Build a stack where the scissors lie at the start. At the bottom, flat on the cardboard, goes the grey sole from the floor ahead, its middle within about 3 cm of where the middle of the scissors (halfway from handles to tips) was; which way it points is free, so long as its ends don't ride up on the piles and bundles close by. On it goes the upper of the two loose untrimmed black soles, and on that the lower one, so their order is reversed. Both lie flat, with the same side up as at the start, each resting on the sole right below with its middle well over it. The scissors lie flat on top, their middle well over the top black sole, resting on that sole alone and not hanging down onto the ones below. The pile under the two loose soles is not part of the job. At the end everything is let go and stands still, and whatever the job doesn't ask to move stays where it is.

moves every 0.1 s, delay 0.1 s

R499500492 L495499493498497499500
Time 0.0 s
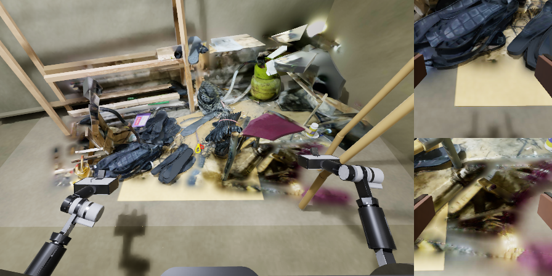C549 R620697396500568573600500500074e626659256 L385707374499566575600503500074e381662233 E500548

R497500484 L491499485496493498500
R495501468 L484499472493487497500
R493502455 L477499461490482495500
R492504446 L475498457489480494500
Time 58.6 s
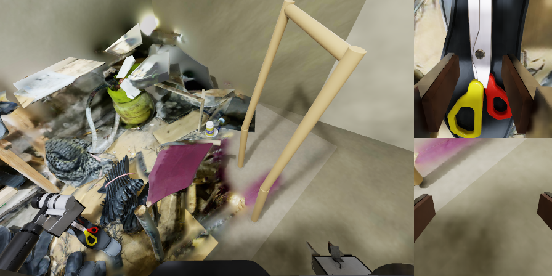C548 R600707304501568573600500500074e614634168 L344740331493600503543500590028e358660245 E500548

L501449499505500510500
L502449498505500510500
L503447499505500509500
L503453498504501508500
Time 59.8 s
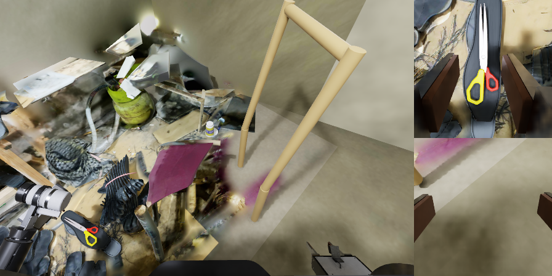C548 R600707304501568573600500500074e614634168 L345701330469594515544500590028e362662241 E500548

hold
hold
hold
hold
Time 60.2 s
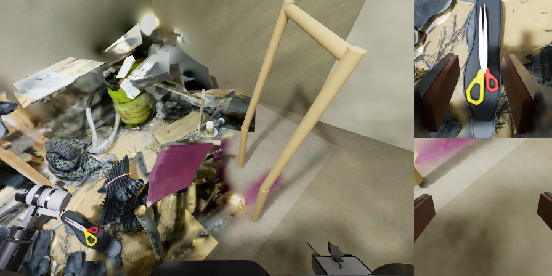C548 R600707304501568573600500500074e614634168 L345701330469594515544500590028e362662241 E500548

hold
hold
hold
hold
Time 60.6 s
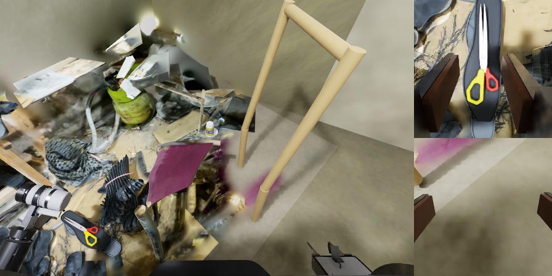C548 R600707304501568573600500500074e614634168 L345701330469594515544500590028e362662241 E500548

hold
hold
hold
hold
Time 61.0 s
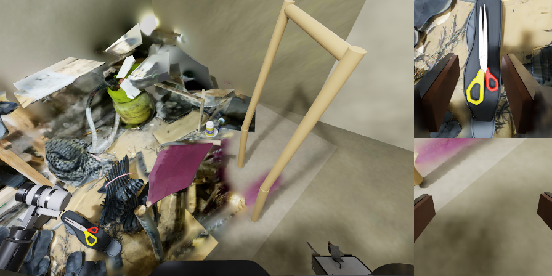C548 R600707304501568573600500500074e614634168 L345701330469594515544500590028e362662241 E500548

done
